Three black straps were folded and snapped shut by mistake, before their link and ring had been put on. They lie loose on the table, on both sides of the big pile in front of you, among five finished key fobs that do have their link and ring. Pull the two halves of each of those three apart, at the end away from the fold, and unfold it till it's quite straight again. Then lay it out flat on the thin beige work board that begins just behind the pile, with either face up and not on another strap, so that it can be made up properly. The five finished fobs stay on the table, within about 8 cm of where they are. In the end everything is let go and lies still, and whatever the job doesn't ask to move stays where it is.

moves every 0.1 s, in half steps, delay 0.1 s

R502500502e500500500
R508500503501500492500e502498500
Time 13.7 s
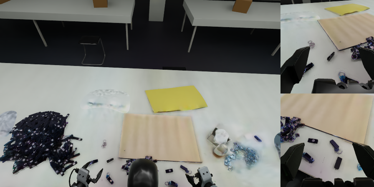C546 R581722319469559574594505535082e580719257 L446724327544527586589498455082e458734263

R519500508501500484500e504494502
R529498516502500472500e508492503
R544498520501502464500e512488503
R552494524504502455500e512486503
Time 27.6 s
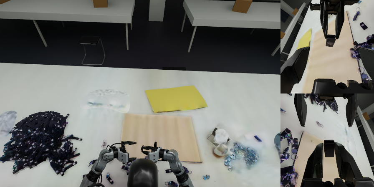C546 R511716347412535533502434575017e571726299 L503715344591533526498565424082e439721295

L498494504
L498494504
L498494504
L498496504
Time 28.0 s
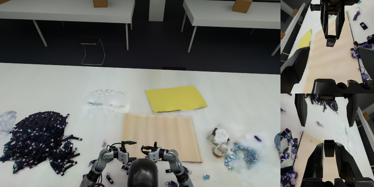C546 R511716347412535533502434575017e571726299 L503715344591534526497566425082e439721295

L498496502
hold
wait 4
L506502501502500500495
L512504505502500500495
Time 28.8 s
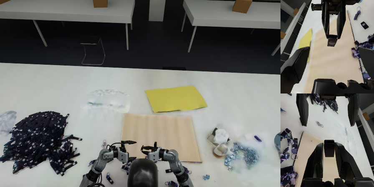C546 R511716347412535533502434575017e571726299 L503714345590534527497566425080e439721296

L516506505500500500492
L516508505498500498492
L514508503498500498492
L514506503498500498492
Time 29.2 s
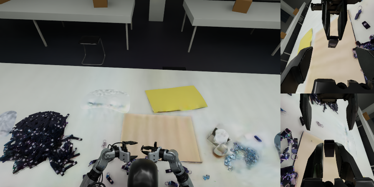C546 R511716347412535533502434575017e571726299 L505715346590534527497567426070e440721297

L512506503498500500492
L512506503500500498492
L512506501500500498492
L512504501500500498492
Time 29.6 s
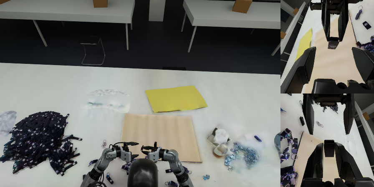C546 R511716347412535533502434575017e571726299 L507716346590534528498567426057e441722298

L512504503500500500492
L514504503500502500492
L514506503498502498492
L512506503498500498492
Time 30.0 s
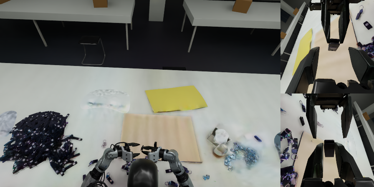C546 R511716347412535533502434575017e571726299 L508716347590534527497567426047e441722299

L510508503498500498492
L512506503500500500495
L510504503
L506502501
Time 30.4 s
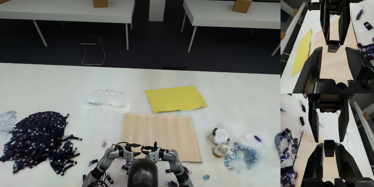C546 R511716347412535533502434575017e571726299 L510717347590534527497567426038e442722300

L504502500
hold
hold
hold
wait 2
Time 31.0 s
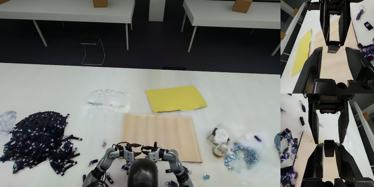C546 R511716347412535533502434575017e571726299 L510717347590534527497567426038e442723300

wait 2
L500500500500500498495
L500500500500500498495
L500500500500500500492
L500500500500500500492
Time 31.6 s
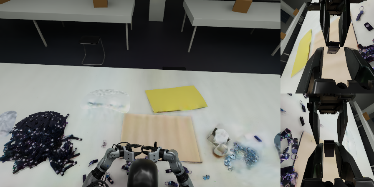C546 R511716347412535533502434575017e571726299 L510717347590533527498567426033e442723300

L500500500498500500492
L500500500500500500492
L500500500500500500492
L500500500500500500492
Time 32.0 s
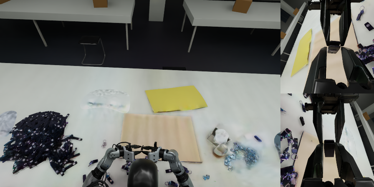C546 R511716347412535533502434575017e571726299 L510717347590533527498567425021e442723300

L500500498500500500492
L500500498500500500492
L500500498500500500495
L500500498500500500495
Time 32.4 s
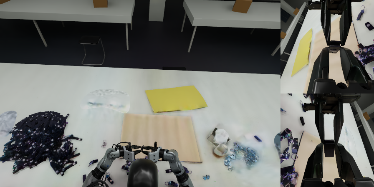C546 R511716347412535533502434575017e571726299 L510717348590533528498567426017e443723300

R504498498500494506490 L496500498500506496506
R508498497501488512490 L494500499499512490500
R512496495500480522490 L488500501499518482500
R516496495500476528490 L486502501498522476500
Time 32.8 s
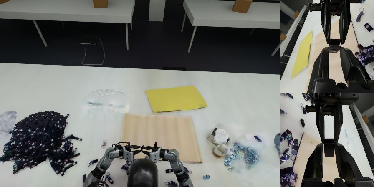C546 R511716347409531529501433575017e571727298 L510717347592530524498567426017e443724300

R518494495501472532490 L482500501500524472500
R520492496501470534490 L482500501500524472500
R520488496501470536490 L480498504500524472500
R520488496499470536490 L480498504500524472500
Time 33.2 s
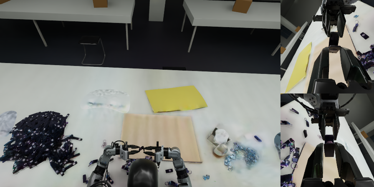C546 R513716345402514512500434575017e569728299 L507717347598515510497567426018e447727301

R520488494500478528490e503486518 L483504507500518478500
R517486491499486518490e519484508 L485510511499512486500
R511486487501494510490 L489514511498506494500
R507484487499498506490 L493514511e495488512
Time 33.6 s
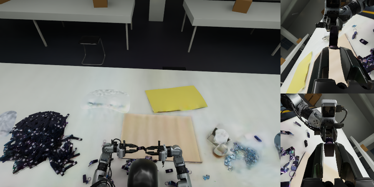C546 R516714344400500500500434575017e569726301 L505718348600504499497568427018e452729305

R505484490 L497512508e491486509
R501484490e524486496 L501512510
R501484492e524484496 L503510510
R499484490 L503512510
